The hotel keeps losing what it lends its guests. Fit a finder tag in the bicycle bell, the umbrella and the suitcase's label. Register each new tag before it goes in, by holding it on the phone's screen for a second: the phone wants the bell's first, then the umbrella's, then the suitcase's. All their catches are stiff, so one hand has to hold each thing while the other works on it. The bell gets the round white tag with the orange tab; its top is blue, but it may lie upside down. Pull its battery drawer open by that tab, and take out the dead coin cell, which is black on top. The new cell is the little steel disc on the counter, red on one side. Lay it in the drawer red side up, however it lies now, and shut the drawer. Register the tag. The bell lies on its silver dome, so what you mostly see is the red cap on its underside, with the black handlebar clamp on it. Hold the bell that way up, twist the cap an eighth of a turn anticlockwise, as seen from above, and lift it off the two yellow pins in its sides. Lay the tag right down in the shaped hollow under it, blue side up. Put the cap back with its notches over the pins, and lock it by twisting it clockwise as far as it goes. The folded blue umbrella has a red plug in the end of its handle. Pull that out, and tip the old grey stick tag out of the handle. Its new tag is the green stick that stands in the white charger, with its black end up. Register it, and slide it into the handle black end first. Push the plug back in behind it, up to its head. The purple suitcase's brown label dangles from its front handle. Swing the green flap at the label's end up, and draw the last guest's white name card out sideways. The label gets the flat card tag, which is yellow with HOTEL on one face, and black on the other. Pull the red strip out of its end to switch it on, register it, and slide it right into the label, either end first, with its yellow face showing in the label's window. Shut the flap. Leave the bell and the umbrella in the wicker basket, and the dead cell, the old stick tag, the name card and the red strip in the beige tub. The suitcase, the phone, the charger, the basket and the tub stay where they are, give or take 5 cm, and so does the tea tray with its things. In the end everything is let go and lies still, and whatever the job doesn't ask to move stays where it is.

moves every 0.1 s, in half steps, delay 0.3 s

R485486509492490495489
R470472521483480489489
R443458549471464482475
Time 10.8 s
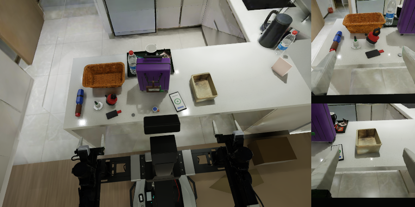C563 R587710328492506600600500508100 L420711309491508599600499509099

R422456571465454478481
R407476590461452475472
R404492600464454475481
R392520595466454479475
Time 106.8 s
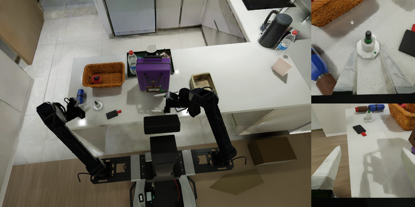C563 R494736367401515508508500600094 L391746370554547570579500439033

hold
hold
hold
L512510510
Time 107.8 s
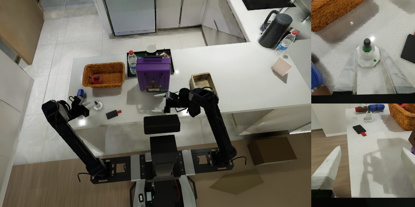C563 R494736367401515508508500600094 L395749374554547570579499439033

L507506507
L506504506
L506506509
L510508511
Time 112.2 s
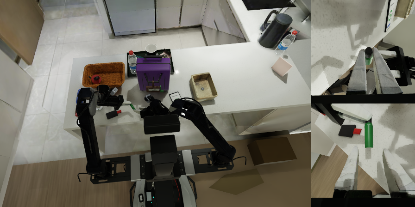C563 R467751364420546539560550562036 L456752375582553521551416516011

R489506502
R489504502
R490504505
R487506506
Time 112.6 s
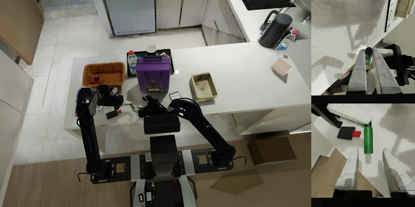C563 R464753366420546539559551562036 L457752375582553521551415516011

R487506506
R492504502500500500464
R496502500499500502464
R498500499499500502477
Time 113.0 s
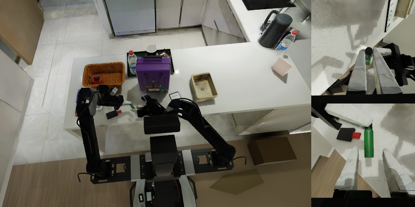C563 R462754367420546539559551562036 L457752375582553521551415516011

R500500500500500500486
R502502501500500500486
R500500500500500500486
hold
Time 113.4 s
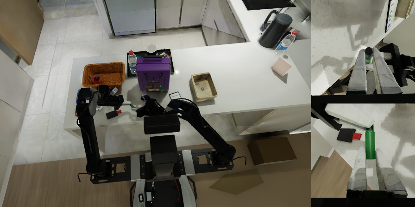C563 R461754367420546539559551562015 L456752375582554521551416516011

hold
hold
hold
L500500500500500500520
L500500500500500500520
L499500502500500500515
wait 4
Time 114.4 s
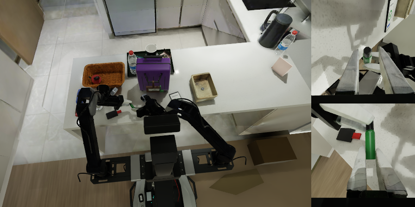C563 R462755367420546538559551562015 L457751375582553521551415516029

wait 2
L477486495
L454472490
L414470490504496512505
L388474493507494526505
R525502506500500496490 L367488494508494540511
R548502514502502489490 L356498496509496549509
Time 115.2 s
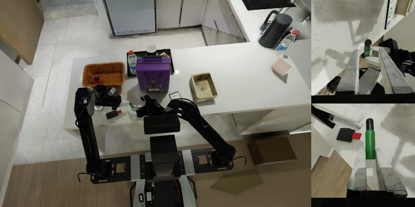C563 R462755367420546538559551562015 L451749374581555520552416515030

R583500522502504482490 L351504496510496551514
R606500527503504476490 L350504495511494550510
R625502527503504473490 L351504496513494551513
R633504525502504471490 L350504495512496552508
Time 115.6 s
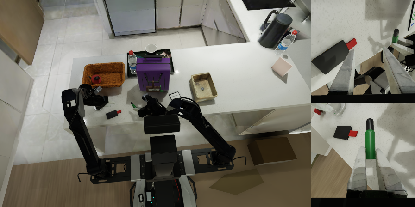C563 R467755368422549539561547563015 L426748372562574525574434511043

R638504526503504469490 L351506493512496552500
R638502526502504471490 L352506491512496552500
R636502525502506471490 L364508490511496547500
R638504526502506471490 L379510489509496541500
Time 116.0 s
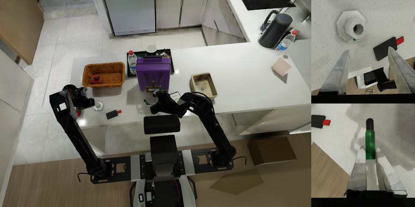C563 R490755374433561542570533563015 L397750371532590531593464508057

R636502525502506471490 L419514494506496528500
R635502526502506471490 L452514498504498517500
R618502523504506474490 L485520502498500506500
R601502519502506478490 L498524506
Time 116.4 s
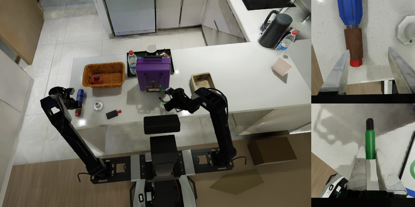C563 R515756379448572545576516563015 L371750370501592539599495509057

R565508510500504486490 L504516505
R536512506500502493490 L504508505
R516518501
R507522497
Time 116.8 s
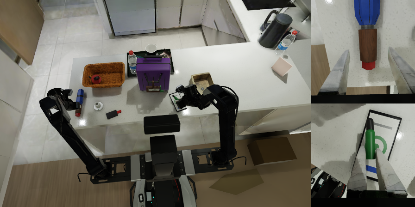C563 R536756383462579548579501561015 L367754370497592539600499509057

R502516497
R501508498
hold
hold
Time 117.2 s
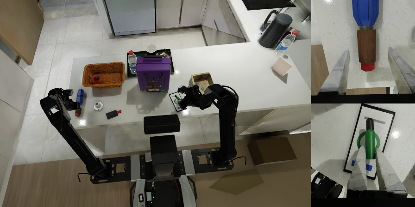C563 R539759383463580548580500561015 L367754370497592539600499509057

hold
hold
hold
L498518506
L498532511
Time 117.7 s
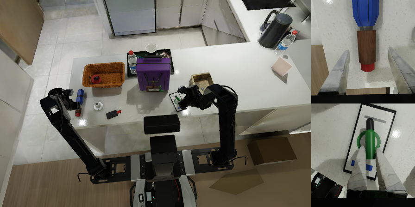C563 R539759383463580548580500561015 L367754371497592539600499509057

L500534507
L500528507500502500500
L499522509
L498520511
L499518509
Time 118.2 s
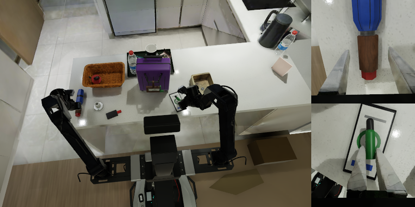C563 R539759383463580548579500561015 L367759373497592539600500509057

L500518507
L497514508
L498514506
L500514504
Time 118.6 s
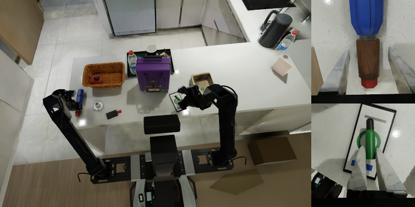C563 R539759383463580548579500561015 L367762374497592539600500509057

L501508503500500500460
L501504503500500500460
L499502502500500500460
L500502500500500500467
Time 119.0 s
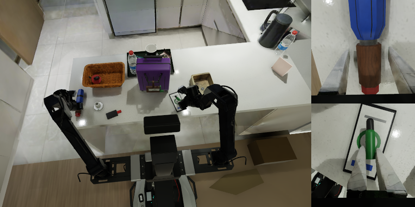C563 R539759383463580548579500561014 L367765375497592540600500508050

L500502500500500500467
L500502500500500500467
hold
hold
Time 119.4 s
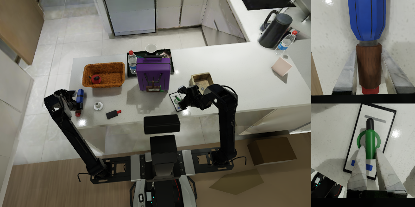C563 R539759383463580548579500561014 L367765375497592540600500509034

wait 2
R498516499 L499482502
R494534498498498499490 L497464501
R496540495 L501440491502498497490
R498532496 L504420486505496496490
R498522499 L528418456508488484490
R500518500 L550428421507482471490
R499514497 L571442389502480463490
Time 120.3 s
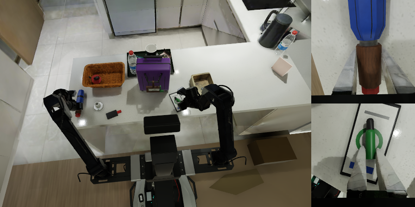C563 R538764383464580548579500561014 L368761373499593536600497509034

R502512494 L577450378500480460490
R501512491494500498490 L590450391501480461490
R501512491495500497490 L599452404501478461490
R501512491 L624466443503484466490
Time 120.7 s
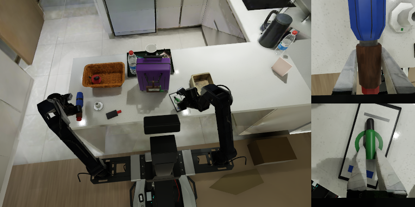C563 R538765385463579549579499561014 L379749358514591540595477520034

R504512490 L641482476502488471490
R504512493 L647498522504496479490
R504510493 L641508547504500486490
R503510492 L634514566505504492490
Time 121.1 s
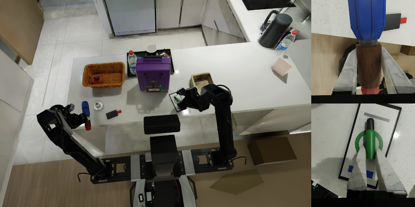C563 R538765385463579549579499561014 L399743343531585542581453535034

R503510492 L634516568504506493490
R504510493 L632520572504506493490
R503508495 L634518573505504492490
R502502497 L632516576505502492490
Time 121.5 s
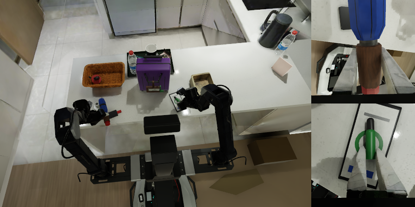C563 R538765385463579549579499561015 L425746352537582544574446540034

R501494498 L633514577507504493490
R501496498 L622510573507504493490
R501496498 L609508567505502492490
L577500551506500494490
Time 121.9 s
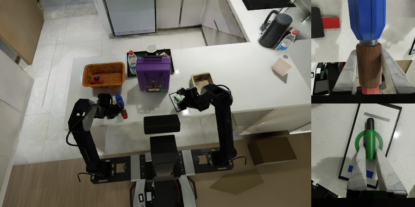C563 R538765385463579549579499561015 L450751365540580544570442541034

L552494538507502497490
L524488522507502497490
L509486515
L501486510
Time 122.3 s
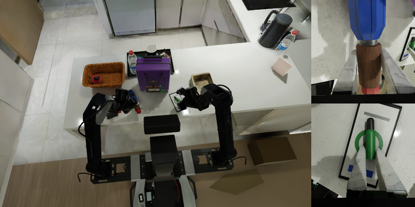C563 R538765385464580548579499561015 L468755374544579544569439541034

L501486510
L501486510
L501486510
L502488508
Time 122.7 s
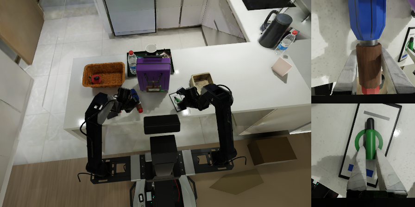C563 R538765384464580548579499561015 L470755376544578544569439540034

L501490506
L501494503
hold
hold
hold
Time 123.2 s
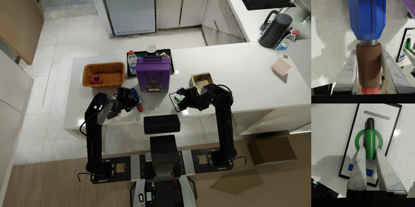C563 R538765384464580548579499561015 L470754376545577545568438539034

R499498502502500501520
R499498502502500501520
R499498502502500501516
R497496505
R498496503
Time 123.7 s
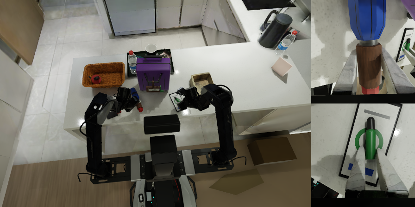C563 R538765384465581547579499561024 L470754377545577546568438538034

R498498503
hold
R512482489
R522466476
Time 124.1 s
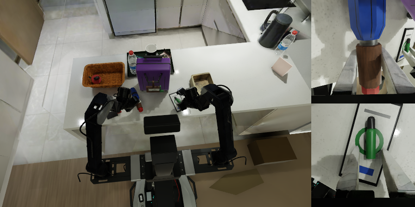C563 R538765384464581547579499561033 L470754377545577546568438538034

R490446463490506512500
R451436457482510524500
R406442454474512533510
R376448457470516540510
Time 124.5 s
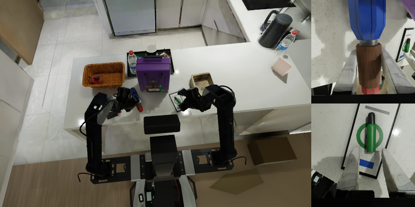C563 R540762381464581547580501560033 L470754377545577546568438538034

R366458458468516543511
R365462455466514542506
R369464457466516542505
R366460458468516543500
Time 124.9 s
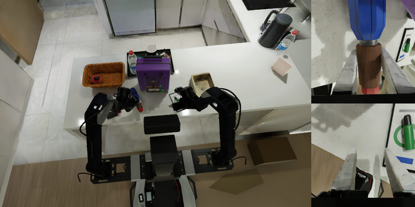C563 R522752372450578536583532545044 L470754377545577546568438538034

R378462461473514539500
R392466465476510534500
R426480479486506522500
R452490491494504513500
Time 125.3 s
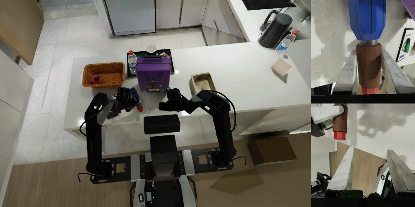C563 R498745363432569526573565521049 L470754377545577546568438538034

R469500500498502506500
R480506506
R489504507
R494502506
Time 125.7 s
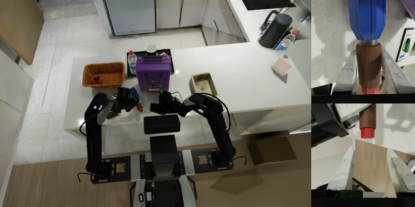C563 R484742359424561523564576511049 L470754377545577546568438538034

R497496505
R498496503
R498496503
R498496503
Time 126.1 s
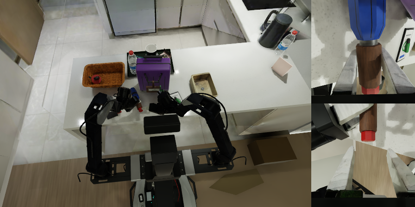C563 R483743360424561523564576511049 L470754377545577546568438538034

R499496502
hold
hold
R487512509494498501500
R479520515492496502500
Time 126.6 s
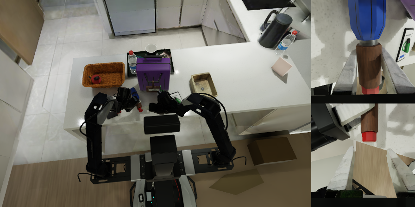C563 R482743360424560523564576511049 L470754377545577546568438538034

R481520514493498500500
R486518510
R483514504
R480510502500498500500
R484514499
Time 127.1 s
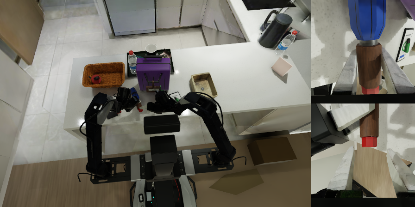C563 R479746362423561520563577509049 L470754377545577546568438538034

R489508498
R490508501
R489508502
R489512502
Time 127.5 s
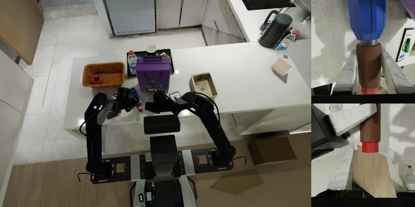C563 R476747362423561520563577509049 L470754377545577546568438538034

R490510501
R496506500500498500460
R498502499500498500460
R500502500500500500463
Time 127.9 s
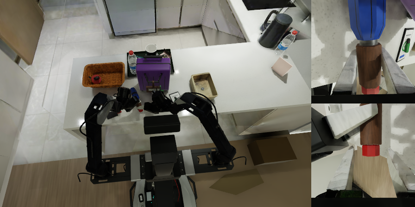C563 R474749363423561520563577509049 L470754377545577546568438538034

R500502500500500500473
R500502500500500500473
R500502500500500500473
hold
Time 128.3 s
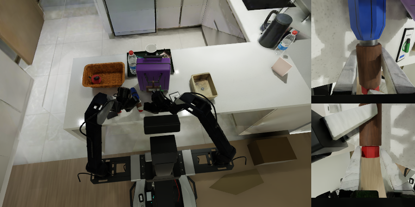C563 R474749363423561520563577509027 L470754377545577546568438538034

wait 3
R508496484
R514492471
R511492471
R509494468 L493502503
R509492468 L492502505
R509492470
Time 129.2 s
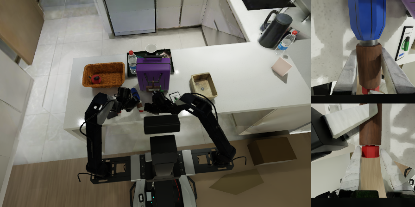C563 R475749362423560522563577509027 L471753376546577545568437538034

R507490481 L505502496
R505492484 L504502498
R507492485 L504502498
R507492485 L504502498
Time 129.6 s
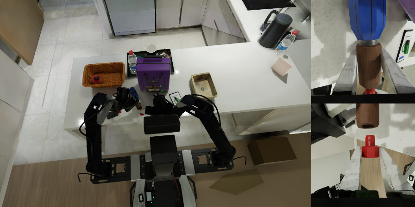C563 R477748356423561519563577509027 L469753377544577546568438539034

R507492485
R504492490
R500494496
R500496500
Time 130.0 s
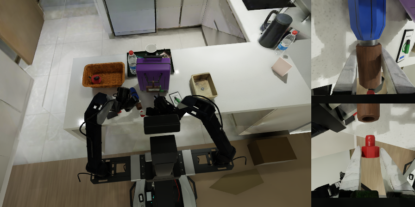C563 R478748354423561519563577509027 L469754377544577546568438539034

R500496500
R500496500
hold
R500496500
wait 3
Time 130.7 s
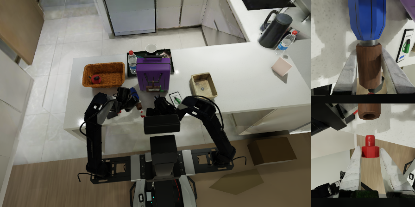C563 R478747353423561520563577509027 L470754377544577546568438539034

hold
R516502512508498491490 L492500497502490508490
R533506523513496482490 L485500493505480518490
R559512537523494467490 L478500491512464529490
R578514552532494457490 L474500493516454538490
R593518554537492450490 L482502510518450542490
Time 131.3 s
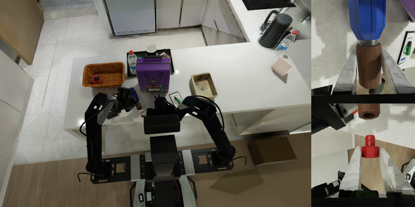C563 R480748353425563520566574513027 L468754377539578548569440541034

R602522553539490446490 L490502527519450545490
R604526552540490445490 L502500527524466544490
R603526551538490444490 L511500516529480544490
R584532539529492454490 L513498501533490545490
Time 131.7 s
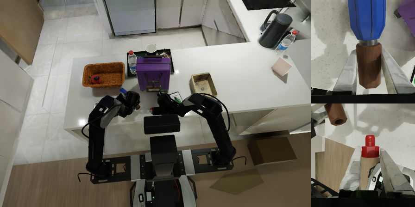C563 R495751362445577533583545533027 L462754378498577564567454558034

R566536530521494466490 L513498494535498546490
R535548515511496483490 L512498489537500547490
R515560502502500494490 L508502484537500547490
R506550499 L505506484529500537490
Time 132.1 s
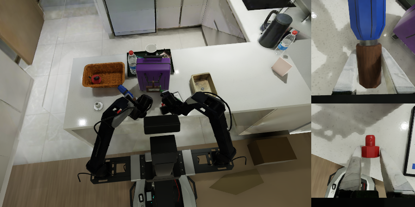C563 R513755372469580551589505546027 L464752382467555576572462558034

R504536498 L502508485523498527490
R503518499 L496506491513496513490
R502508501 L497506493
R506508499 L495500497
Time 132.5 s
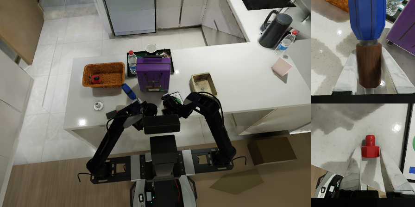C563 R515764373473580553589499546027 L466751380456525586582473550034

R506508499 L495498497
R506508499 L480494509495498492490
R506508499 L466492521490498486490
R504506498 L453484529486496484490
R504506498 L450482530487494483490
